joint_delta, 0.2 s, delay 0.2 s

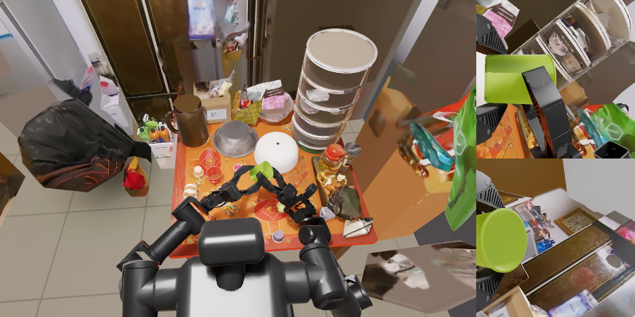R joints 12 -27 5 -107 -61 -4 40, 482 -142 233, 66 67 34, 74 -49 -46, 72. L joints -23 27 -46 -109 -6 11 -13, 485 -121 200, 60 -80 -8, -67 -45 -59, 64. Camera -142 -22 1224, 57 -2 -82, -6 -100 -2

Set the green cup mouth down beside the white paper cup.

R500500500500500500500522 L500500500500500499500499
